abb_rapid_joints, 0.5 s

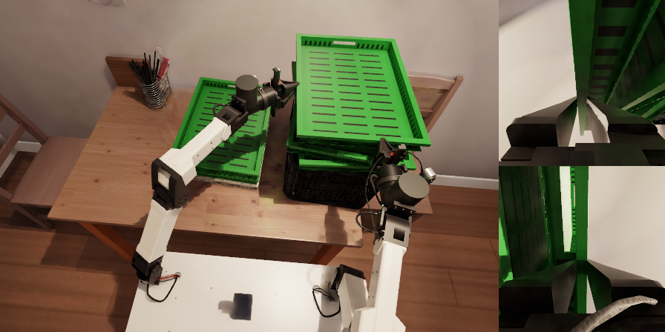R joints -15 44 52 -7 -15 90, 305 -334 418, 100 0 0, 0 1 100, 11. L joints -34 126 129 -1 21 -91, 509 -112 411, 58 -82 0, -2 -1 -100, 11. Camera -177 -16 1004, 54 3 -84, 8 -100 2
T_ROB_R: MoveAbsJ [-15.5,43.7,52.3,-6.9,-15.1,89.6], vmax, fine, tool0;
T_ROB_R: g_MoveTo 11.2;
T_ROB_L: MoveAbsJ [-34.3,126.2,128.6,-1.5,21.1,-90.7], vmax, fine, tool0;
T_ROB_L: g_MoveTo 11.0;

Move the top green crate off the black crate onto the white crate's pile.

T_ROB_R: MoveAbsJ [18.0,46.9,54.8,-5.9,19.3,88.8], vmax, fine, tool0;
T_ROB_R: g_MoveTo 0.0;
T_ROB_L: MoveAbsJ [-25.4,119.2,119.3,1.4,31.0,-90.3], vmax, fine, tool0;
T_ROB_L: g_MoveTo 0.0;
